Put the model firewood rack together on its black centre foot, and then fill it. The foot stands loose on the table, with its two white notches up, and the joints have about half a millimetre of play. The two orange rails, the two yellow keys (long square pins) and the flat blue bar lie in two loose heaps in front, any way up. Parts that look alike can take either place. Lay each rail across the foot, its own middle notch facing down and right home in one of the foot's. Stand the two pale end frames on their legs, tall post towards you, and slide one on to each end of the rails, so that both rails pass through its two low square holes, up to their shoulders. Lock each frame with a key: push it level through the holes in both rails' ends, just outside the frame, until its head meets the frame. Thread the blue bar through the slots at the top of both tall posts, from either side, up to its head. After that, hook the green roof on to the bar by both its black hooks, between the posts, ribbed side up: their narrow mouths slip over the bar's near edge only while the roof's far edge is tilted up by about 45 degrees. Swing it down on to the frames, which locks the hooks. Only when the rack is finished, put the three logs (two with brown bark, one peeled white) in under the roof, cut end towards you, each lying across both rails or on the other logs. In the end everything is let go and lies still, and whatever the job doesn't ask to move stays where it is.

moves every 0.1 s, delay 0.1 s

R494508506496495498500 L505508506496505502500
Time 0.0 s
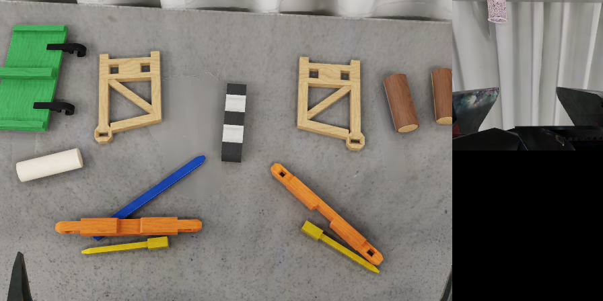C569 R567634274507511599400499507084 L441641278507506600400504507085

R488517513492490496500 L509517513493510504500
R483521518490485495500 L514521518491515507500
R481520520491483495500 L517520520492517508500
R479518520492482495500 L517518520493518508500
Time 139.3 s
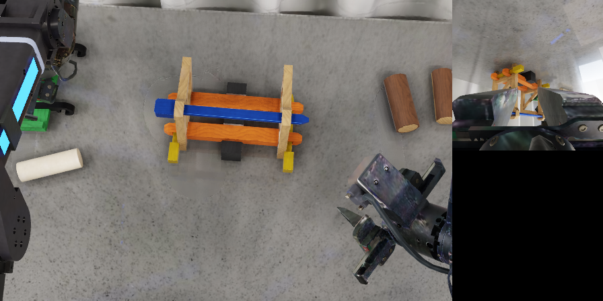C569 R540677303448572547434501425029 L428707358459588524482518403036

hold
hold
hold
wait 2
L500500500501500500464
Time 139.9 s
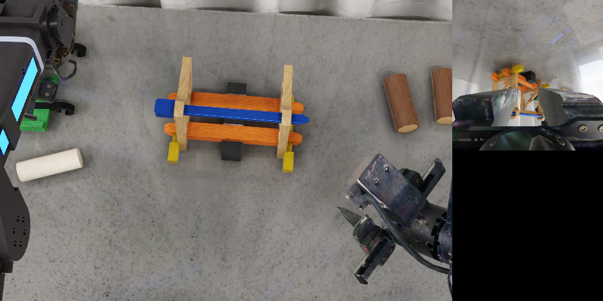C569 R540677303448572547434501425029 L428707358460588524482518403036

L500500500501500500464
L500499502501500500478
L500500501500500500486
L500501500500500500486
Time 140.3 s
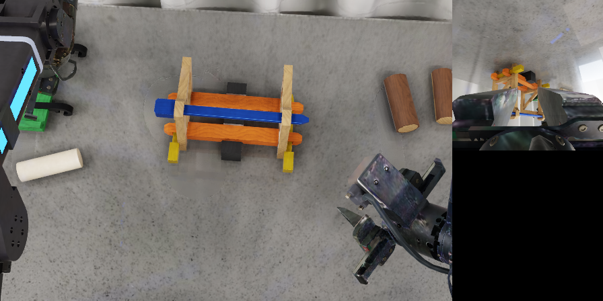C569 R540677303448572547434501425029 L428707358460588525482519404016

L500502499499500500486
L501492497500501501490
L502481495501501501490
L506470489505506503490
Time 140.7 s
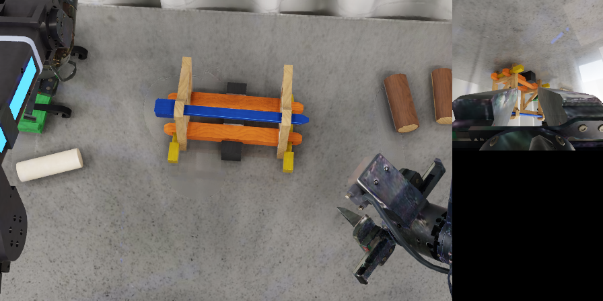C569 R540677303448572547434501425029 L428706356460588524481518403015

L510462487509511506490
L514460485512516508490
L515462484514517509490
L514465483514518510490
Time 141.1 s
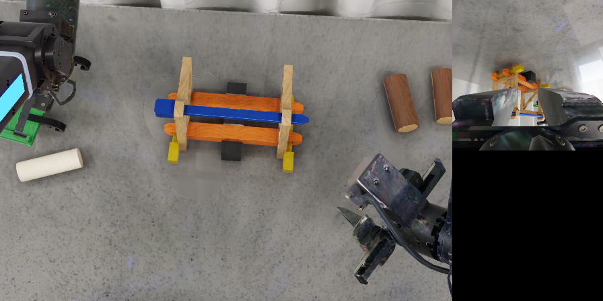C569 R540677303448572547434501425029 L432695347460584536467523408015

L514464484514518510490
L514464486514517510490
L514465486514517510490
L515467487514518510490
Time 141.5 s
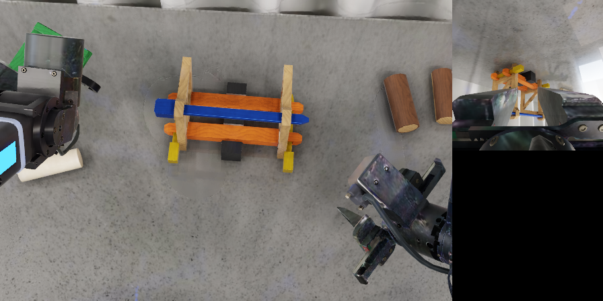C569 R540677303448572547434501425029 L437686337462574555445530422015

L516468488514518510490
L516470491514518509490
L517472491514518509490
L518474493514518508490
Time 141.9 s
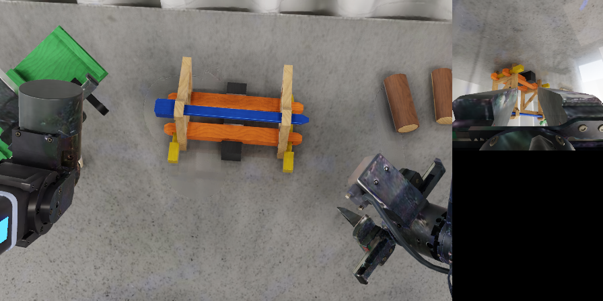C569 R540677303448572547434501425029 L441678330469562572426531441015

L519474495514519508490
L519476497514519508490
L520477498514519508490
L521479499514519508490
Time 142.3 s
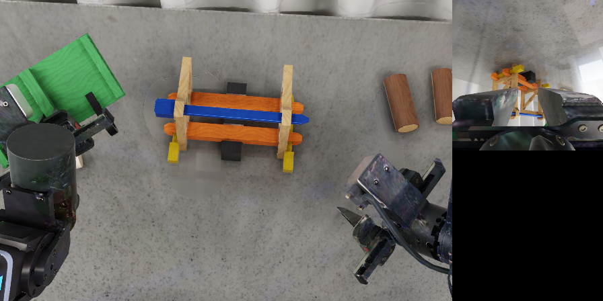C569 R540677303448572547434501425029 L446673326480550584412529463015

L521480500515519508490
L520481502515519508490
L520483502515519508490
L514485503511513505490
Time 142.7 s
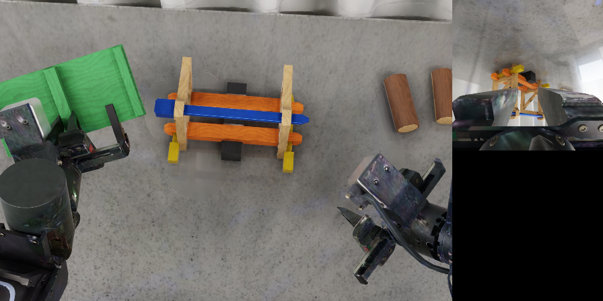C569 R540677303448572547434501425029 L452670324496538593403522487015

L512486504510512504490
L512488504510512504490
L514490502510512504490
L510488502508508502490
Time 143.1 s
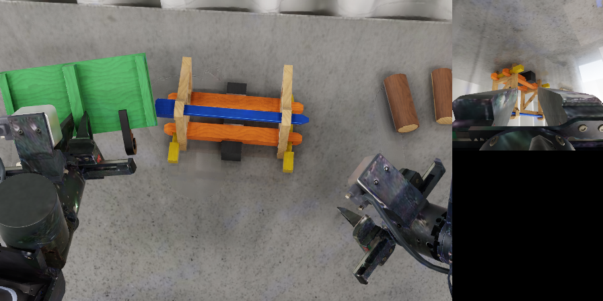C569 R540677303448572547434501425029 L455670325508530595401517503015

L509488503508508502490
L510489503508509503490
L512490502509511504490
L511489501509511504490
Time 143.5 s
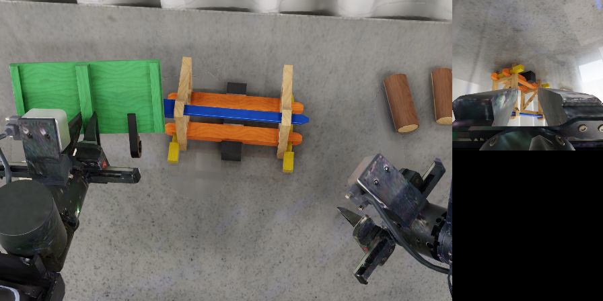C569 R540677303448572547434501425029 L458669325515526595402512513015

L507490501507507502490
L505490502505504500490
L504490502504502499490
L504491502504502499490
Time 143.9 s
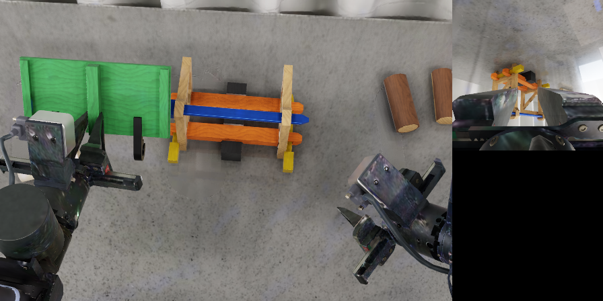C569 R540677303448572547434501425029 L459669325521523595402509519015

L503491502504501499490
L503490502504501499490
L503492501503501500490
L503495501
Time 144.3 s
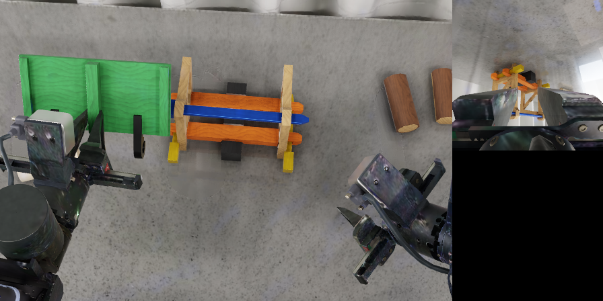C569 R540677303448572547434501425029 L460668326521521595402509520015

L502496501
L501497501
L500498500
hold
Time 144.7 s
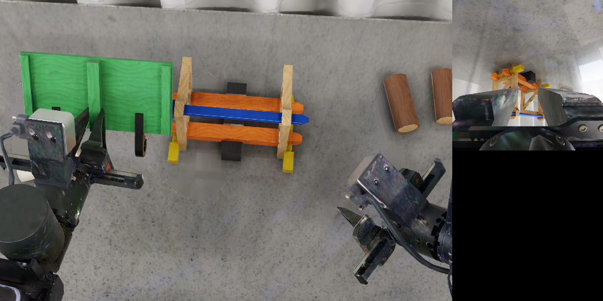C569 R540677303448572547434501425029 L460667326522520596403509521015

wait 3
L515501500
L530501500
L530501500
L527504501
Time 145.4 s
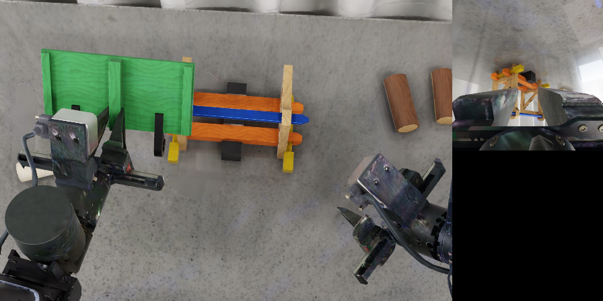C569 R540677303448572547434501425029 L468666326524518595403508523015

L528505502499497500490
L534505501
L534504502
L533504503498497500490
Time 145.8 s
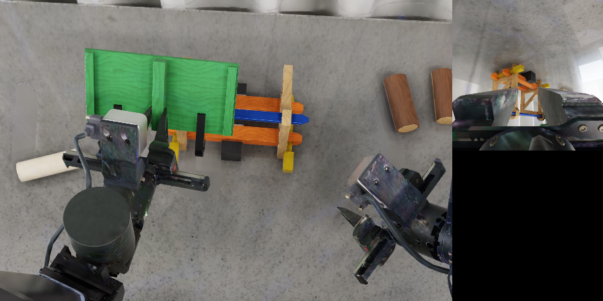C569 R540677303448572547434501425029 L481666326524518595403508523015

L528505503498498500490
L527506504
L526506505498497500490
L518505503
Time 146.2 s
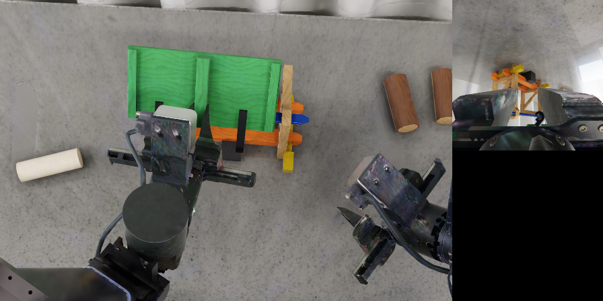C569 R540677303448572547434501425029 L494665327524518595403508523015

L512505504
L511505507
L509505505
L506505505
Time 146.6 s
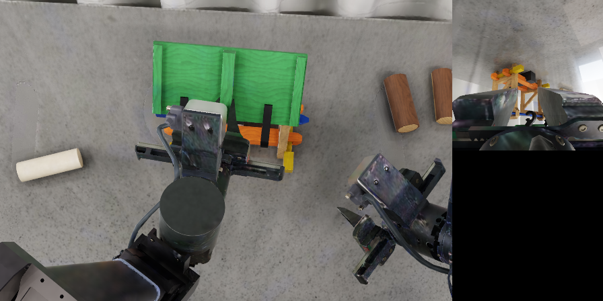C569 R540677303448572547434501425029 L501665329523518596403508522015

L503505508
L503504510
L501505510
L499505510
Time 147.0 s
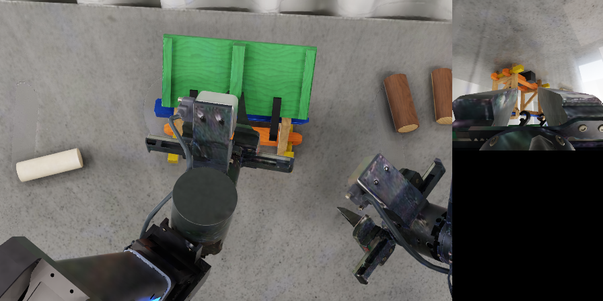C569 R540677303448572547434501425029 L503665331523518596403508522015

L497505510
L496504509
L497503509
L499501510
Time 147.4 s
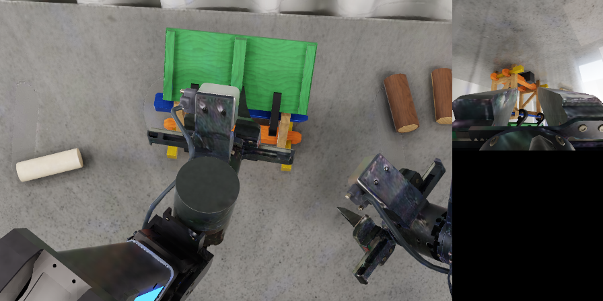C569 R540677303448572547434501425029 L503667334522520595403508521015

L499500509
L498499506
L498499504
L498499503
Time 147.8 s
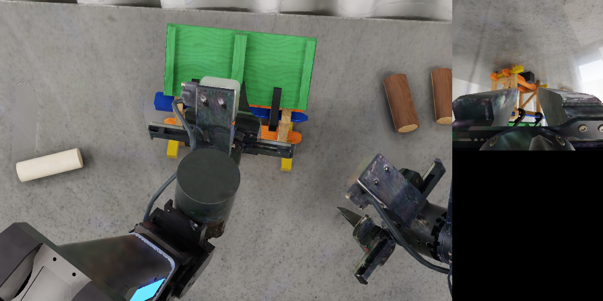C569 R540677303448572547434501425029 L503667336522520595403508521015

L498499503
L498499503
L499499503
L499499502
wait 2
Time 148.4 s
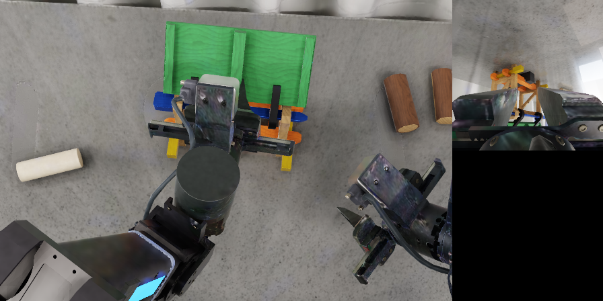C569 R540677303448572547434501425029 L503667336522520595403508521015

hold
L499501502494500501490
L500503504488500501490
L500505506482500501490
L501507506478501501490
L501508504477501501490
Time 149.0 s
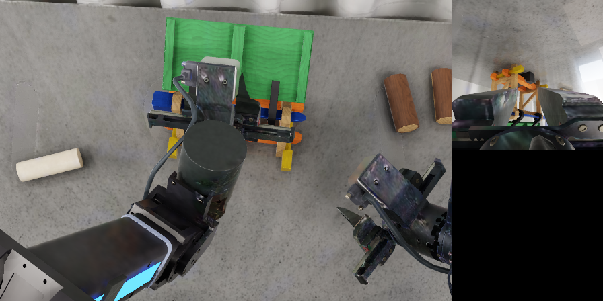C569 R540677303448572547434501425029 L503668338521534592402509519015

L501509503476501502490
L501510502476500502490
L500511501476500501490
L501514499476500501490
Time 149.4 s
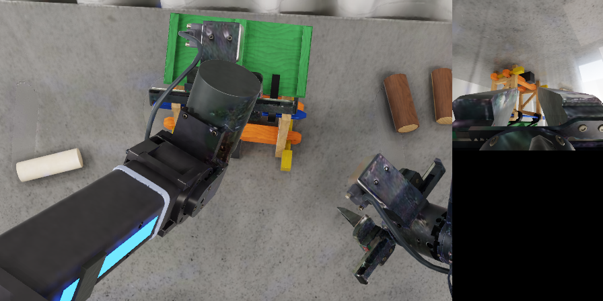C569 R540677303448572547434501425029 L503669340520558579402511516015

L501517497474501501490
L501520493473501501490
L500524489473501501490
L500525485477501501490
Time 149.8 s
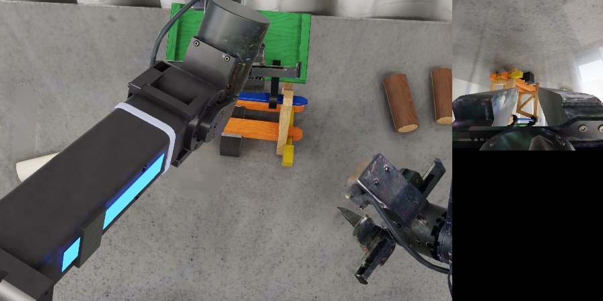C569 R540677303448572547434501425029 L503669344518575564402513513015

L500525484477501501490
L500522489477500500490
L499520489480500500490
L499520483484500500490
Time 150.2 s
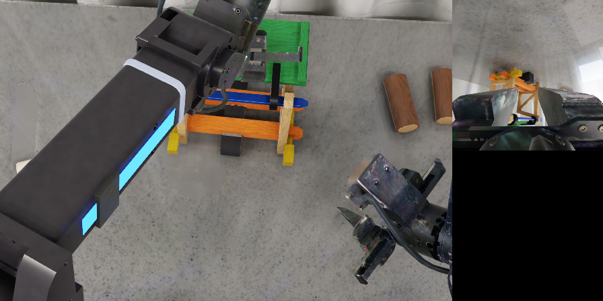C569 R540677303448572547434501425029 L503671344517585549401514510014

L500520480487501500490
L500520481489501500490
L500519482490501500490
L500519482490500500490
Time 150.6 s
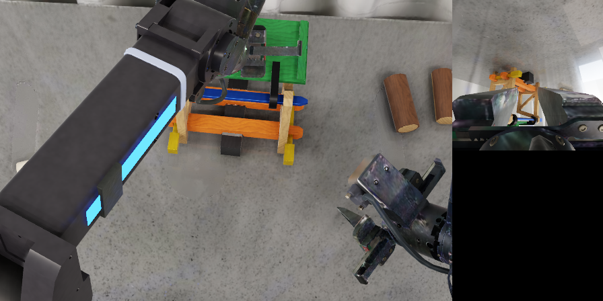C569 R540677303448572547434501425029 L503671344517587546401514510015

L500518484491500500490
L500516486492500500490
L500516487493500500490
L500516488493500500490
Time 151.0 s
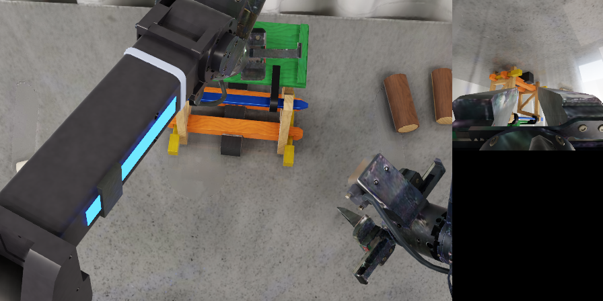C569 R540677303448572547434501425029 L503672343518588544402515509015

L500515488493501500490
L500515488493501500490
L500516489494501501490
L500515489494500501490
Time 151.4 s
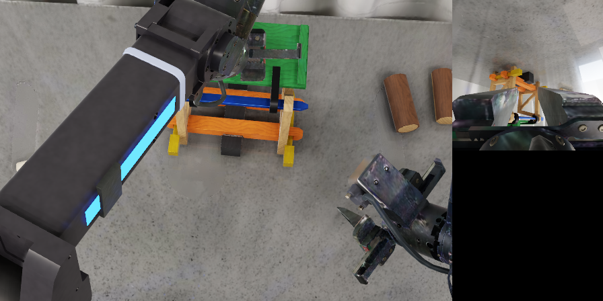C569 R540677303448572547434501425029 L503672342518588544402515509015

L500515489494500501490
L500515489494500501490
L500515489494500501490
L500515489494501501490
L500515490494501501490
L500515490494501501490
L500515490494501501517
L500515489494501501517
L499514491496500502513
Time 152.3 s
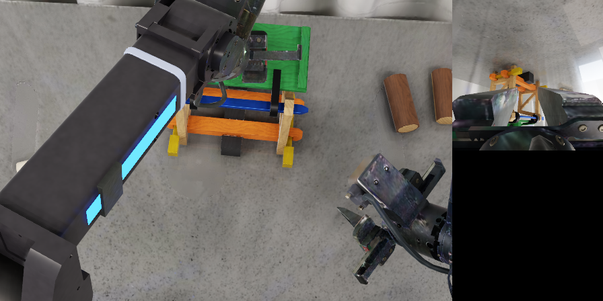C569 R540677303448572547434501425029 L504673341519589541402517509023

L495509497499499503500
L494509497498499503500
L494509497498500503500
L494509497498500504500
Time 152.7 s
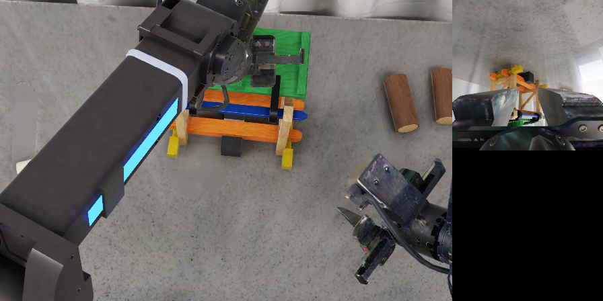C569 R540677303448572547434501425029 L505673340521589540402518510030

L491502494498499504500
L488494491498499504500
L479491490498499504500
L472488492499499503500
L468487499
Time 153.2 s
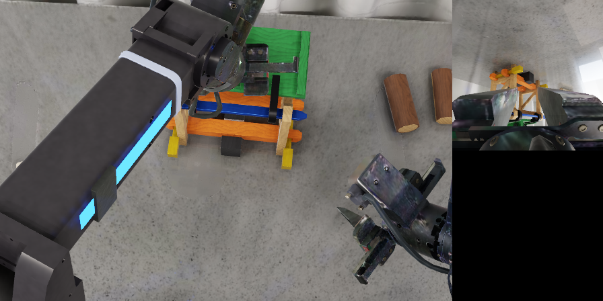C569 R540677303448572547434501425029 L501673335519591536402517509030

L470487505504500502500
L472488507505500503500
L479489508505499503500
L479490507504499504500
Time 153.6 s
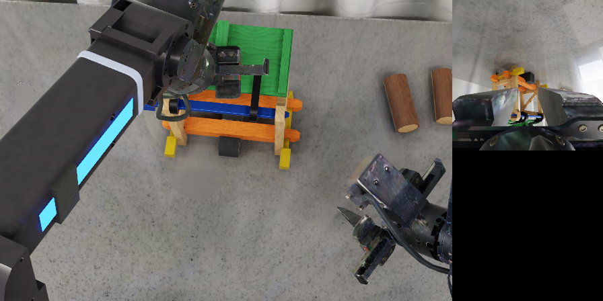C569 R540677303448572547434501425029 L494672334521591535402519509030

L480491506504499504500
L478491506504499505500
L478491506503498505500
L479492505503498505500
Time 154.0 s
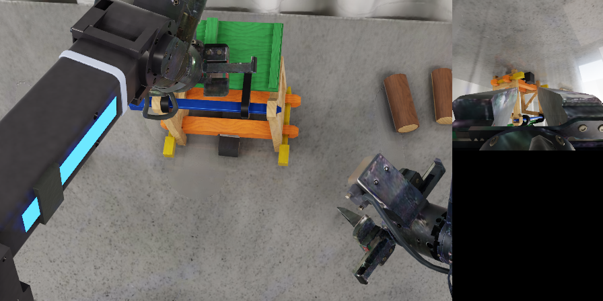C569 R540677303448572547434501425029 L491671335522591535402520510030

L479493505503498505500
L479493505503498505500
L482493504503499505500
L485494504503499505500
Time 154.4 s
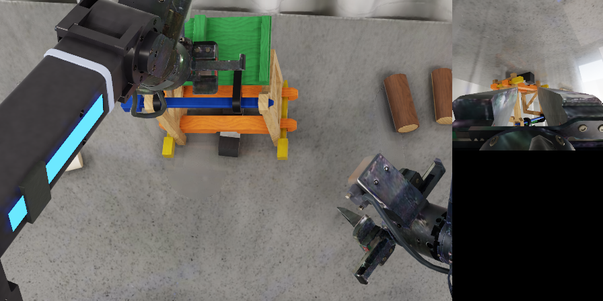C569 R540677303448572547434501425029 L488671335522591536402520509030

L488494504503499505500
L489494504503499505500
L489494504503499505500
L489494504503499505500
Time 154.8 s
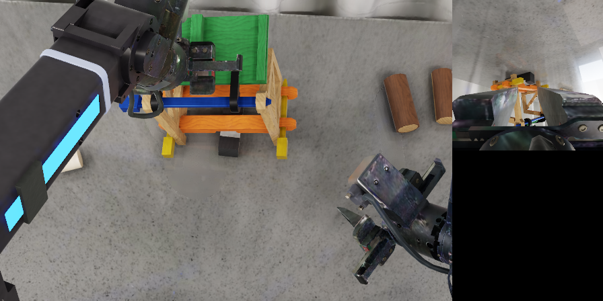C569 R540677303448572547434501425029 L487671335521591536402519510030

L490495504502498504500
L493496504502499502500
L497496503
L499497503
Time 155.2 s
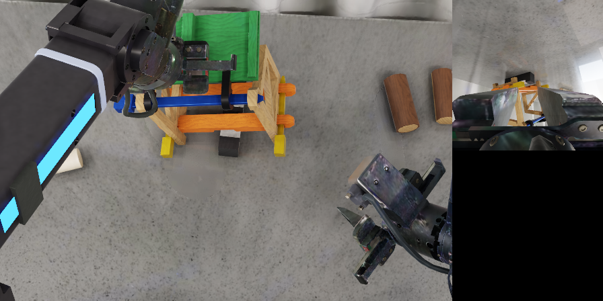C569 R540677303448572547434501425029 L484670335518591537402515509030

L501497503
L501498503
L501498503
L501498502
L501498502
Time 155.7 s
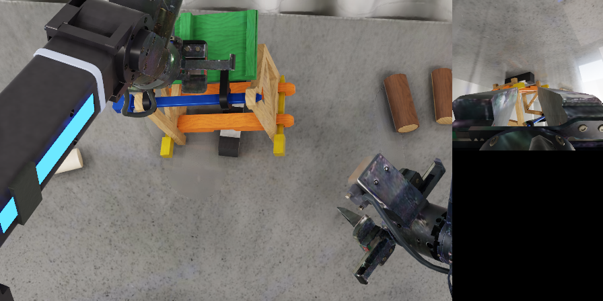C569 R540677303448572547434501425029 L484670336517591537402515509030

L501498501
hold
hold
L504500500500500501500
L507500500500500502500
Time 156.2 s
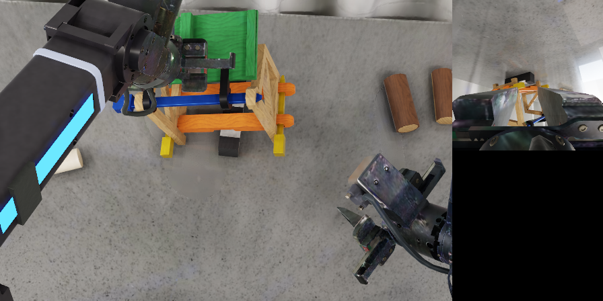C569 R540677303448572547434501425029 L484669336517591538402515509030

L510502499499500503500
L511506496498500504500
L510507496498499505500
L509507496498499506500
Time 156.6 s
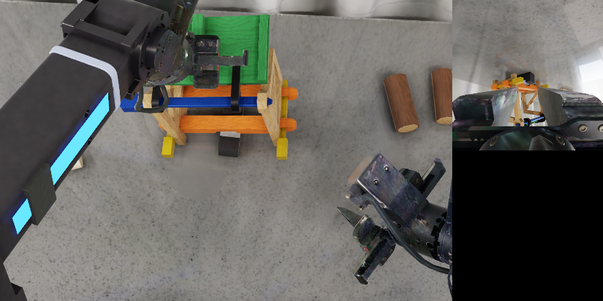C569 R540677303448572547434501425029 L487668337515591539401512510031

L508507496498499505500
L507507497498499505500
L506507497498499504500
L505507497499499505500
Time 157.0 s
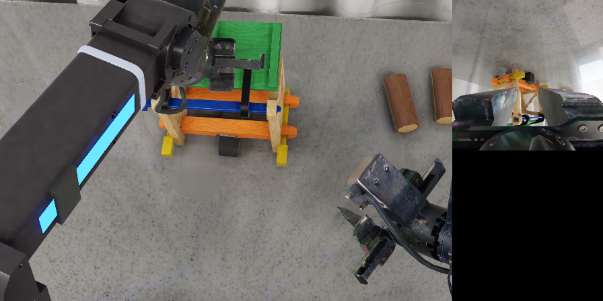C569 R540677303448572547434501425029 L491669337511592539401508510031

L505507497499499504500
L507508497498499504500
L509508496498500503500
L511508494497501503500
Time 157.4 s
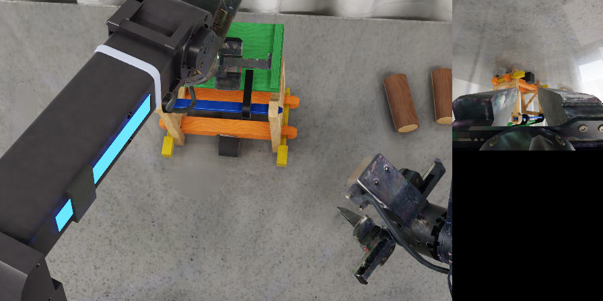C569 R540677303448572547434501425029 L491670338505592540400502508031

L513507493498501502500
L512508493497500502500
L512507494
L511507494
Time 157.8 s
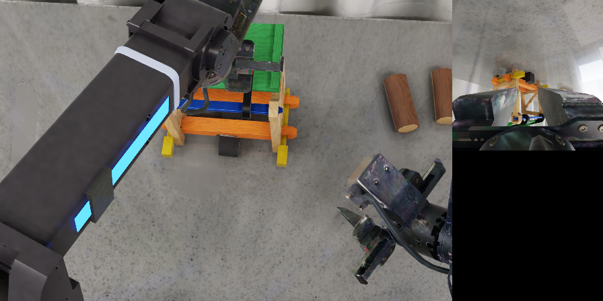C569 R540677303448572547434501425029 L494670337503592540400499508031

L509506493
L506506494
L505506494
L505506494
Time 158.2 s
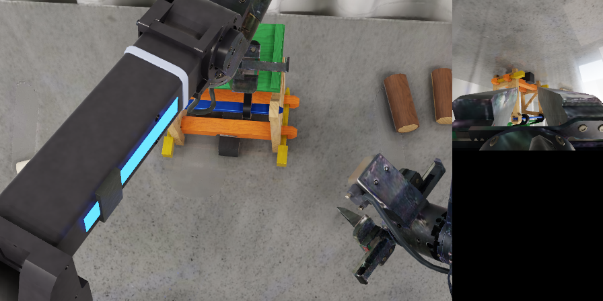C569 R540677303448572547434501425029 L495670337502592540400499508031

L505506494
L505506494
L505505495
L504504496
L502501498
hold
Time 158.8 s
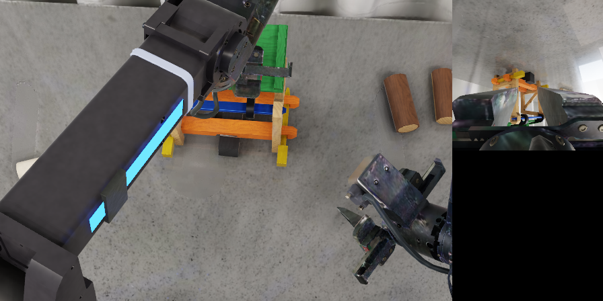C569 R540677303448572547434501425029 L496672336502592538400499508031

hold
R495500510501494502500 L500498499
R489500519501488504500 L498496499
R485500525502483505500 L496490499
R483501525502480506500 L495484499
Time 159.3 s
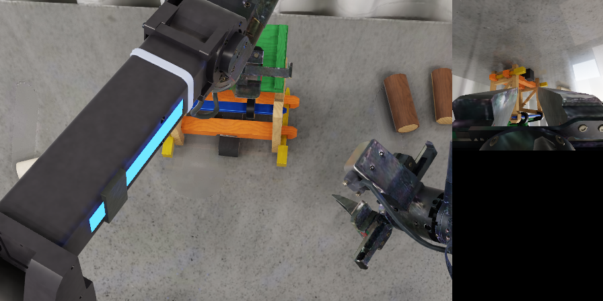C569 R537677309442569543441500420029 L496672335502593537400499508031

R482502526502479506500 L482481498502501497500
R482502525502479506500 L471482496502501494500
R484501520502481506500 L461488498503500492500
R485502515501483505500 L461495499503500491500
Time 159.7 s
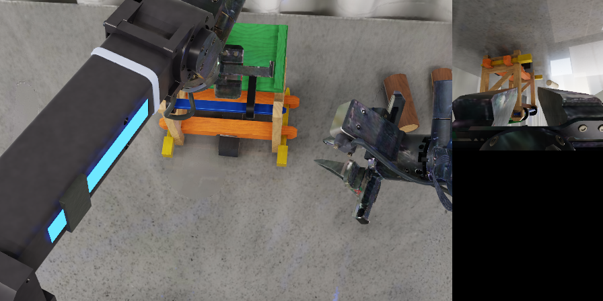C569 R531677321429564529462500408029 L489667333507593536400504509031

R487502513500485505500 L463499498503501491500
R487503511500487504500 L465502500504502489500
R487503509500489504500 L465506502504502488500
R487504507500490504500 L466508503504502488500
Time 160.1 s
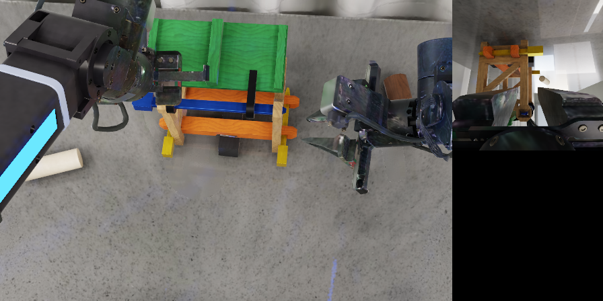C569 R526677328422559518478501402029 L475669331519591537402517508031

R491503503499494503500 L480503503504502493500
R493504499498497501500 L487506503504502493500
R493504498 L491510503504503492500
R492505499499498501500 L486513502503501492500
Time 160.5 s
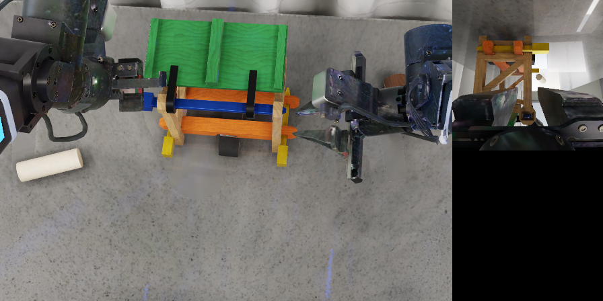C569 R523678331419558513485501401029 L468673331530587539405528509031

R493506500 L486511504503501494500
R495505500 L491509503502502495500
R495503499 L493508502502502495500
R496502499 L495505501502501497500
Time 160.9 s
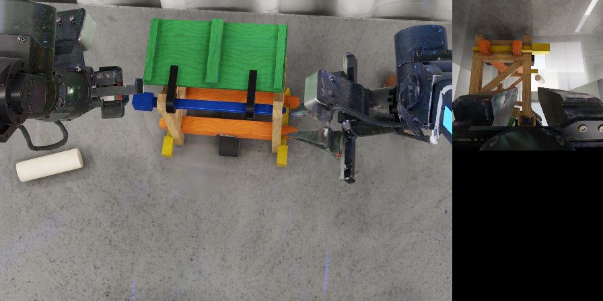C569 R521680331419558512486501401029 L464677331537584539407536510031

R495504499 L497501502
R493506499 L499499502
R492507499 L499499502
R492507498 L499499502
